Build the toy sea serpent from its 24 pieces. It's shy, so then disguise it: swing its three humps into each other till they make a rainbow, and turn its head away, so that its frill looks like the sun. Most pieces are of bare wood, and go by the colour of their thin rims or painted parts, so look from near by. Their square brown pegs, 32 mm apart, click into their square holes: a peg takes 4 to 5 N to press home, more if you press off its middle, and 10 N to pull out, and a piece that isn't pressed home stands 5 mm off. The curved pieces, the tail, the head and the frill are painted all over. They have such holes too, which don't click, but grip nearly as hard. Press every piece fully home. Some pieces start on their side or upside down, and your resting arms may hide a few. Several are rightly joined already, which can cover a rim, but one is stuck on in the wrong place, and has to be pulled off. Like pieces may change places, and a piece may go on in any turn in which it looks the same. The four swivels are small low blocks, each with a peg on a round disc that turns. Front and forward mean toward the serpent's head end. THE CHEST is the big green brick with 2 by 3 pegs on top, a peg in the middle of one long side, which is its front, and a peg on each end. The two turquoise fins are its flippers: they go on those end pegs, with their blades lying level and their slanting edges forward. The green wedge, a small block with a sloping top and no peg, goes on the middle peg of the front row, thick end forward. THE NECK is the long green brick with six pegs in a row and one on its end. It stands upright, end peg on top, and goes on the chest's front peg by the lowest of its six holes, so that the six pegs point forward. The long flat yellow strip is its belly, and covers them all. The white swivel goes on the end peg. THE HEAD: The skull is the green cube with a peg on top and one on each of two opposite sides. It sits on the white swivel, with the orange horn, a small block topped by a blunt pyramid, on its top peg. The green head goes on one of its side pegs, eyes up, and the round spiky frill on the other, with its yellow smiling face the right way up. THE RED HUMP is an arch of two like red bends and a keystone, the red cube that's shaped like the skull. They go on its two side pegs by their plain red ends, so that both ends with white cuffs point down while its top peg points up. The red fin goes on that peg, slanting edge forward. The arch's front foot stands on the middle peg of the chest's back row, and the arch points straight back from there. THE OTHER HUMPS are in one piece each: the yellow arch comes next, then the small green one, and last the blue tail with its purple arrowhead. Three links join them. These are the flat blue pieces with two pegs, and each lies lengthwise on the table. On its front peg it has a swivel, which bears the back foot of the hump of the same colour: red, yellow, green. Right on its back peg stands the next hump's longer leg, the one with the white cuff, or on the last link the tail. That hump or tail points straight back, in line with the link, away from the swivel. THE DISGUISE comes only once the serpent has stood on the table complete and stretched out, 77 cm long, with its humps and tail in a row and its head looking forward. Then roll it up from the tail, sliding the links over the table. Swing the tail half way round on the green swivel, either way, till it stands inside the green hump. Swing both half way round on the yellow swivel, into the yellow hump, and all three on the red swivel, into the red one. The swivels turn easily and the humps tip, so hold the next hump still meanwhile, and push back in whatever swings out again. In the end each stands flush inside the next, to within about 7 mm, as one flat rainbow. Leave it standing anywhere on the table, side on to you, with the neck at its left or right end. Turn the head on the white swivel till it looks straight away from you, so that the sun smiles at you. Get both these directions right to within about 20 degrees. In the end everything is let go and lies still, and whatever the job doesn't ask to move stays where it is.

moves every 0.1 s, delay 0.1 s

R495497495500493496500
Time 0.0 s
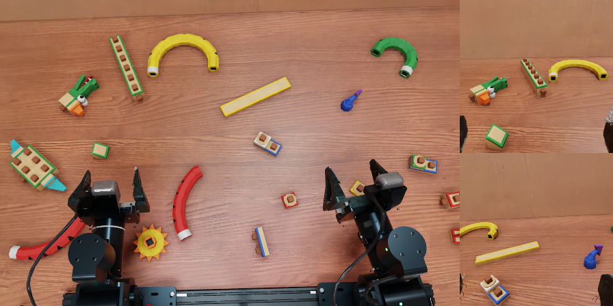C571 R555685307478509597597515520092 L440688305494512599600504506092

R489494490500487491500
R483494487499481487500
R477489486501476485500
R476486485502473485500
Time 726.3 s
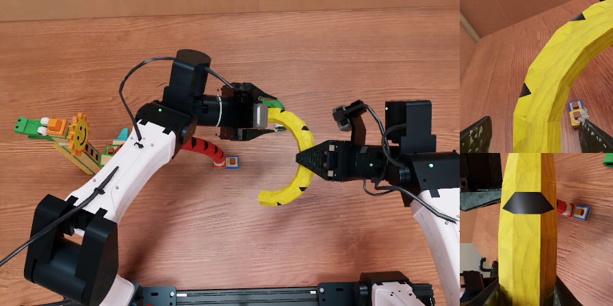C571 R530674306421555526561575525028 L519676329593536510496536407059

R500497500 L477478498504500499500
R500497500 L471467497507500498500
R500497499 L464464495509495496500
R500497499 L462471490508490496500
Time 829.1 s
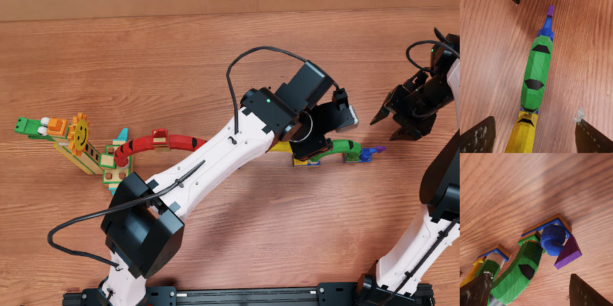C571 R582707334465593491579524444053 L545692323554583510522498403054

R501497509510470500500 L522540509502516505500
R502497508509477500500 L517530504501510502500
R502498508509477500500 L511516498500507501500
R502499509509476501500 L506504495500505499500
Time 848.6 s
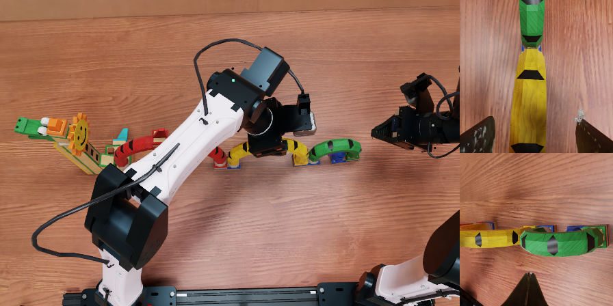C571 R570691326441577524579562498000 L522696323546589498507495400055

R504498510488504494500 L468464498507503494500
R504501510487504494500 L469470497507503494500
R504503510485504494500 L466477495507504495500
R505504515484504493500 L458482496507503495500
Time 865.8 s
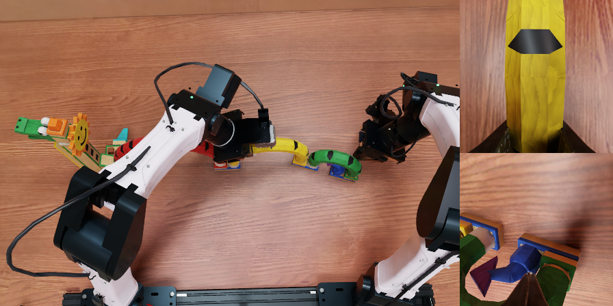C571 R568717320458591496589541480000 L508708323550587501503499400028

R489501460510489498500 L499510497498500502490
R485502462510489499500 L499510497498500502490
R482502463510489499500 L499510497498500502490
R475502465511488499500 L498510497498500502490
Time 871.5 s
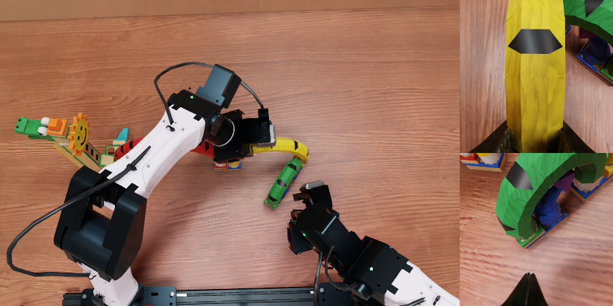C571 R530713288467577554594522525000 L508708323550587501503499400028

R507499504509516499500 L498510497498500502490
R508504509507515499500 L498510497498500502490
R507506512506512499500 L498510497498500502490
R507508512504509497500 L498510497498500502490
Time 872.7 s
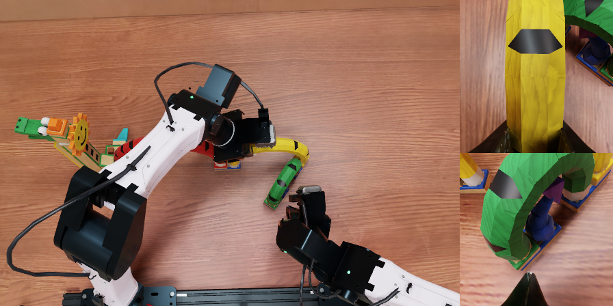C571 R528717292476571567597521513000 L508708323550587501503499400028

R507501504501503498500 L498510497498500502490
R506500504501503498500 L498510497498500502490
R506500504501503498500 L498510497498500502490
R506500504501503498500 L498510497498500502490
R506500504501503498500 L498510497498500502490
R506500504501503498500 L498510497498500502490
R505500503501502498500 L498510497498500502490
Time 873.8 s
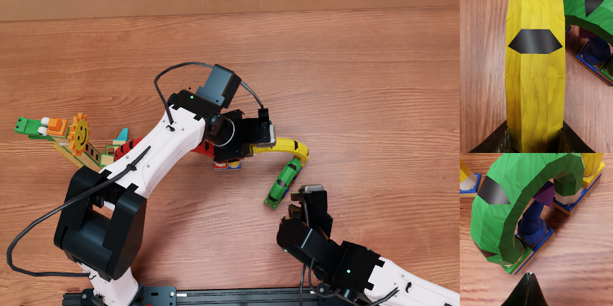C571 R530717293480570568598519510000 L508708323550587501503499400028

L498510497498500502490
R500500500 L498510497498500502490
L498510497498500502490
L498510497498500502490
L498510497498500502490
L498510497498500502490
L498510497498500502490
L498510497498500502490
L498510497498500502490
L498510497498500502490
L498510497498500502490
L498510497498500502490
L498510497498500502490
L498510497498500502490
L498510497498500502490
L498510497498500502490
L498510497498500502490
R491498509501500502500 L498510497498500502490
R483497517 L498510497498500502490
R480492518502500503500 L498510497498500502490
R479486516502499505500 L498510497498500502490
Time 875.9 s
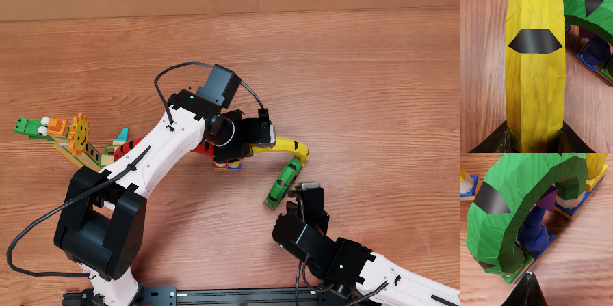C571 R528719295481570568598518509000 L508708323550587501503499400028

R474488515505501509500 L498510497498500502490
R471494516507503512500 L498510497498500502490
R470497519508505514500 L498510497498500502490
R472497520508507514500 L498510497498500502490
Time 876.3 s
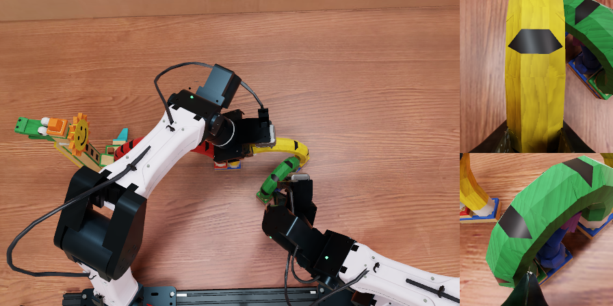C571 R521717301476564573596526509000 L508708323550586501503499400028

R475498523508507514500 L498510497498500502490
R475496526509508515500 L498510497498500502490
R479496528509508515500 L498510497498500502490
R484498528508507513500 L498510497498500502490
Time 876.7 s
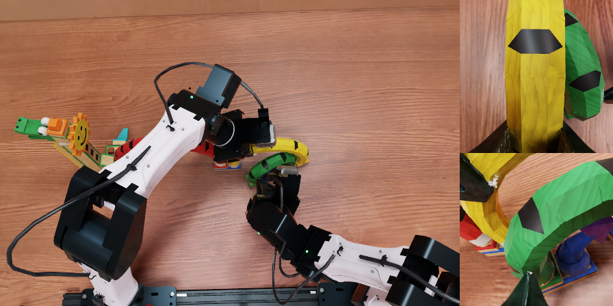C571 R512717309472551581591540506000 L508708323550586501503499400028

R491499521505506509500 L498510497498500502490
R496500519504505507500 L498510496498500502490
R497499519504505508500 L498510496498500502490
R498500520504505507500 L498510496498500502490
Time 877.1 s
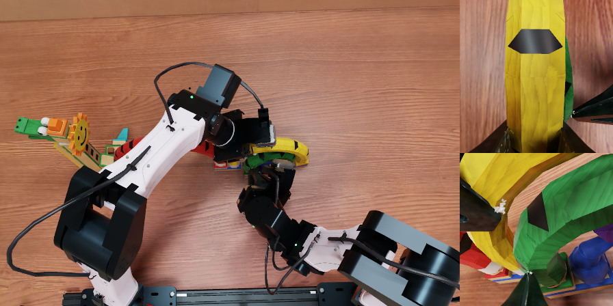C571 R508717315471543586587549505000 L508708323550586501503499400028

R499500517503504506500 L498510496498500502490
R500500513502503505500 L498510496498500502490
R501501507501502503500 L498510496498500502490
R502502503 L498510497498500502490
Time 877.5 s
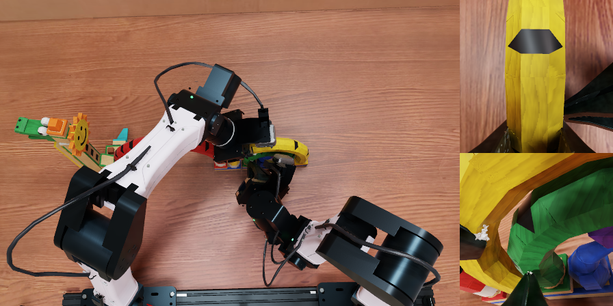C571 R508718319473539588585553503000 L509708323550586501503499400028

R503502500499501501500 L498510496498500502490
R505504499 L498510496498500502490
R505504498 L498510496498500502490
R505502499 L498510496498500502490
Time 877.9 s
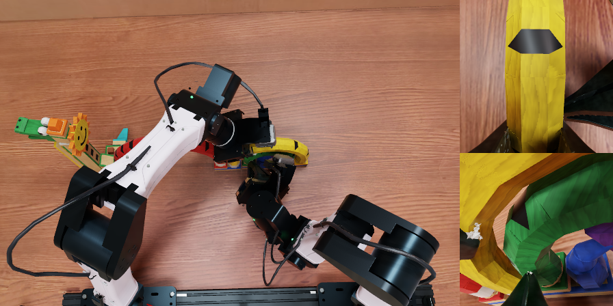C571 R509719319473539588585553503000 L509708323550586501503499400028

R505502499 L498510496498500502490
R505502499 L498510496498500502490
R505502499 L498510496498500502490
R505502499 L498510496498500502490
R504503498 L498510496498500502490
R503502498 L498510496498500502490
R501501499 L498510496498500502490
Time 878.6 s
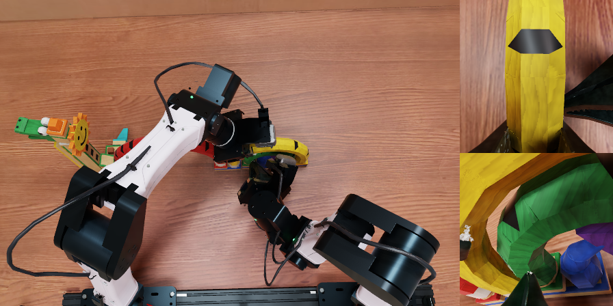C571 R510719319474539588585553502000 L509708323550586501503499400028

L498510496498500502490
L498510496498500502490
L498510496498500502490
L498510496498500502490
L498510496498500502490
L500506497499500501490
L502501498500501500490
L502501498500501500528
L502501498500500500528
L502501499500500500523
L500497500
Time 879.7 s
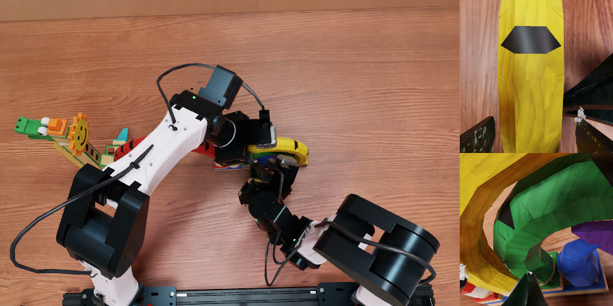C571 R510719319474539588585553501000 L509709322550587499503498400055

L500495501
L500495501
R503498490500500499500 L497481503504500498500
R507496481 L494468505505500497500
R510492475500500499500 L492455508508500496500
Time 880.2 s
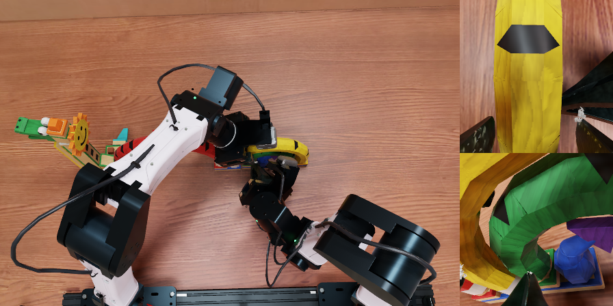C571 R511720317474540588585553501000 L509710321549587498503496400055

R509488473 L493441515512500494500
R507484476501497498500 L486432516514498494500
R506482479501494496500 L480430512514497494500
R504479482501491495500 L475433508514496495500
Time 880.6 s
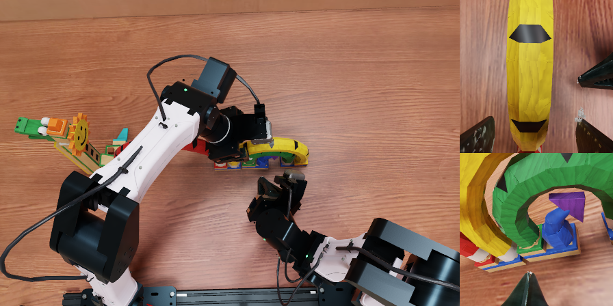C571 R515718309472543586587550503000 L505701322549587499505497400055

R500483486501492495500 L482446508513497496500
R494481489501488494540 L477453504512493498500
R491477492501485492540 L469459500511489500500
R488471494502484494534 L464461498510487501500
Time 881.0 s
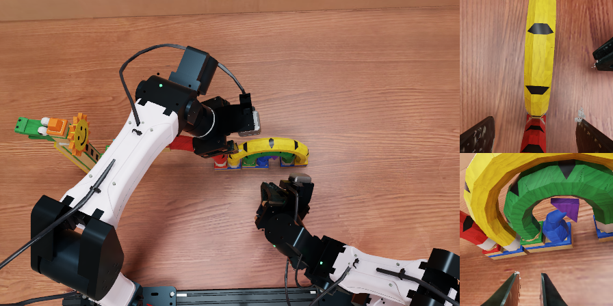C571 R517714304469547583589545508027 L499690323550586507510502401055

R486464498503481494511 L456460496511483502500
R485458500504479492506 L452460497512480503500
R486459500504477491500 L450460498512478503500
R486463500504476491500 L452460498513478502500
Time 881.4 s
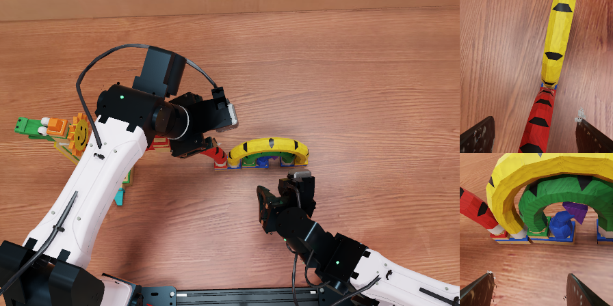C571 R518708302462553576591536521050 L487680322546586522525511404055

R487470500503479492500 L460468498510482502500
R489473500503479492500 L460471497510482503500
R490471501503478491500 L459471497510481503500
R490472502504480493500 L462472497510483502500
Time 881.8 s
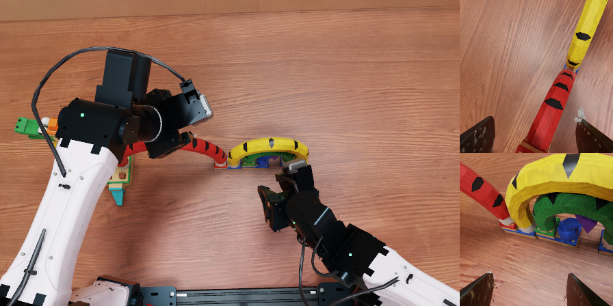C571 R518704302456560567590526536050 L475672323539584537542520411055

R488473503504481495500 L466473496510484502500
R490477502503483494500 L469476496509486502500
R491480503502484493500 L469477496509486502500
R492481504502484493500 L468476495509486502500
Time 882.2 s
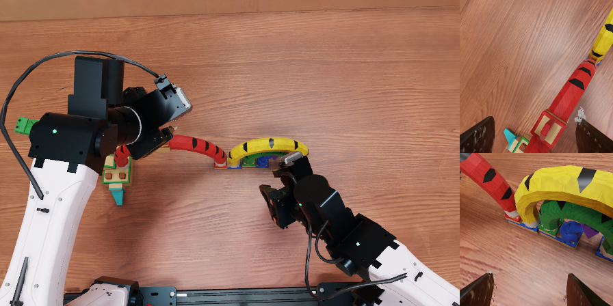C571 R519701302452565559586520548050 L466667323532581548554526420055

R493481505502482492500 L464471495511483502500
R494479506502480491500 L460466496513481503500
R492478507503481493500 L462466496513482503500
R492477507503479493500 L460464496514482503500
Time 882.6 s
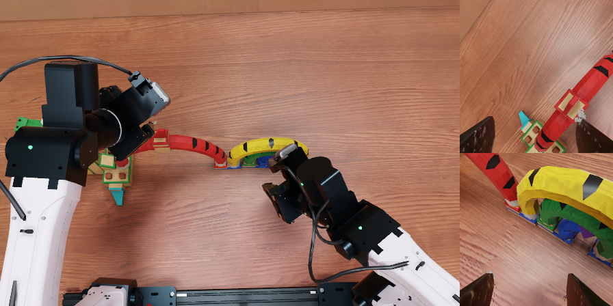C571 R520700303452572550580513558050 L457662323523579557564532430055

R494478506503478491500 L458460497515481503500
R493479507503480493500 L462460497515483503500
R493477509504479492500 L460460496516482503500
R495478509503477491500 L456459496517480504500
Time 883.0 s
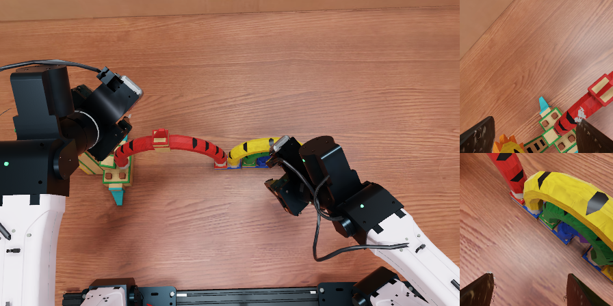C571 R521697304452579540571508570050 L446657323511575566574538444055

R494480509504481493500 L464464494514483503500
R494480510504479493500 L462470493513481503500
R496481510502478491500 L457474493513479504500
R496482511503482494500 L464477492511483503500
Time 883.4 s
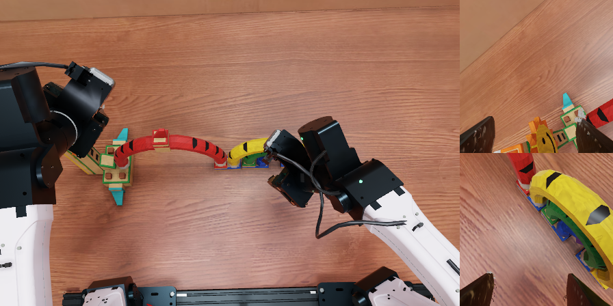C571 R522695306456585529559504581050 L435651325498568573581544461055

R495482513504480494500 L463482489511482503500
R497483512502478491500 L459483490512480504500
R496485513503482494500 L466485489510483503500
R496486517503481493500 L478489491506488502500
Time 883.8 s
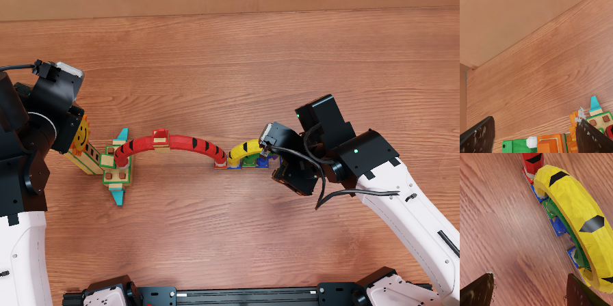C571 R522692308460590519545501589050 L424649325485561578585548479055

R499487517502479491500 L488492494504493502500
R499489524501476489500 L491491495503495502500
R501491527502475488500 L492492494503496502500
R502494531502474487500 L493491494503496502500
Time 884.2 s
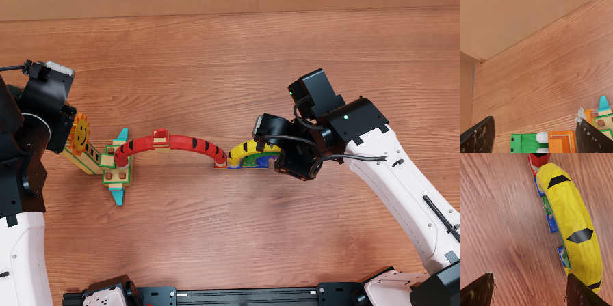C571 R523691312468594508528502596050 L422649325481560578586548483055

R503495532503475488500 L493490494503496502500
R502496527504480491500 L493490494503496502500
R501501520504485494500 L493490494504496502500
R499504514503489496500 L494489493504496502500
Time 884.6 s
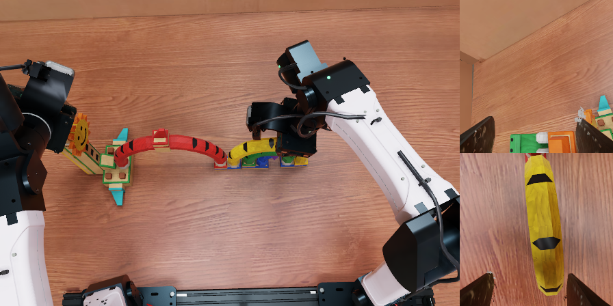C571 R524691321477597502508500600050 L422649325481561577586548483055

R498506511502491496500 L494489493504496502500
R498505509501493497500 L494489493504496502500
R497503509501494498500 L494489493504496502500
R496502510502494498500 L494489493504496502500
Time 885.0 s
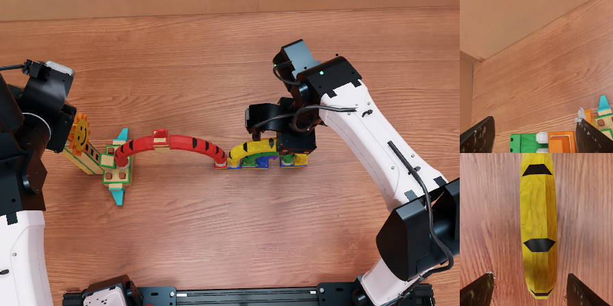C571 R524695322481598499501501600050 L422649325481561577586548484055

R496502510502495499500 L494489493504497502500
R497500507502496499500 L495490493504497502500
R497499504501496500500 L496492495503498502500
R497498503501497500500 L497495496
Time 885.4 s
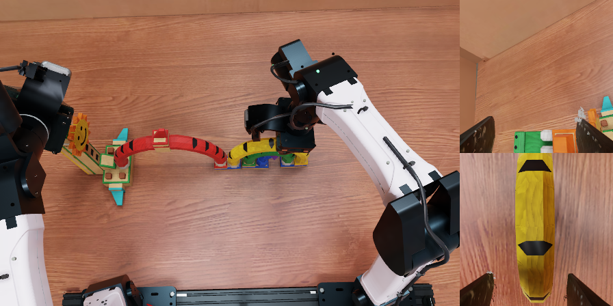C571 R525696323483598499499501600050 L421647324479559578586549486055

R497498503501497500500 L498496496
R497498503 L498496497
R497498503 L498496497
R497498503 L498496497
R497498503 L498496497
R497498503 L498496497
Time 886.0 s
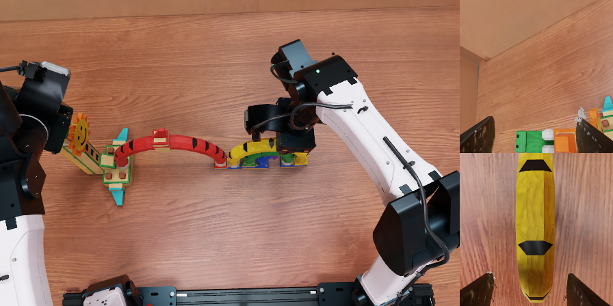C571 R525696323483598499499501600050 L421647324479559578586549486055

R497497503 L498495497
R498498502 L498496497
L499496497
L499496497
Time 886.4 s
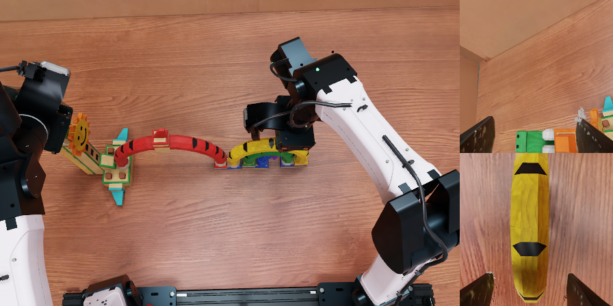C571 R524696324482598500497500600050 L420647324478559578586549487055

L499496497
L499496497
L499496497
L499497497
L499498498
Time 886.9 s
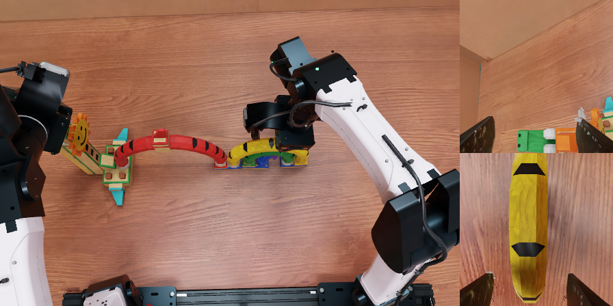C571 R524696324482598500497499600050 L420646324478558579586550488055

hold
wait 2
R500514495498500499500
R501528490496500498500
R502531487495500497500
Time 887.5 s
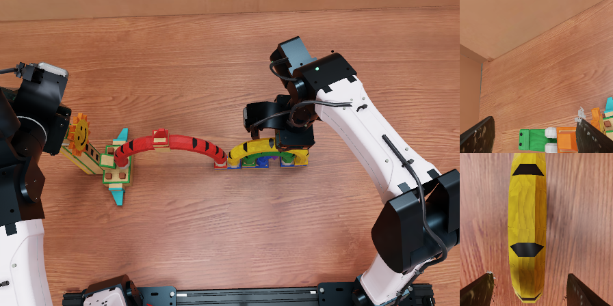C571 R524697325482598501497498600050 L420646323477557579586550488055

R502536483493501497500
R499535487495501498500
R499528488496501498500
R499528488495501498500
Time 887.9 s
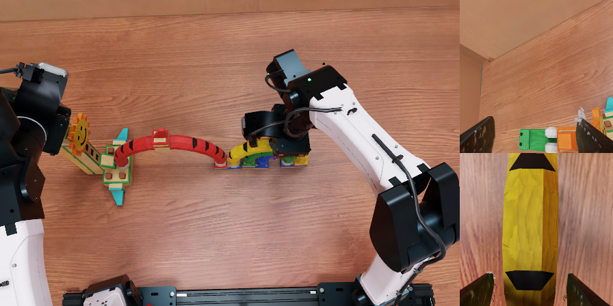C571 R523705323483599499496501600050 L420646323477558579586550488055

R499526489496502498500
R501524489496502498500
R501522489496502498500
R500520491497502499500
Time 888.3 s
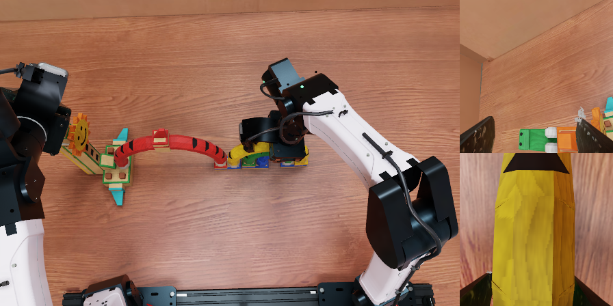C571 R522710323484599498496501600050 L420646323477558579586550488055

R501517491497501499500
R501515490497501499500
R500512492
R498506496499501500500
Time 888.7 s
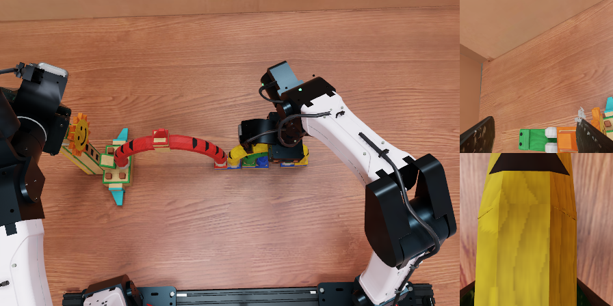C571 R522712324483599499497500600050 L420646323477558579586550488055

R497502499500501501500
R498501499
R498501498
R498501498
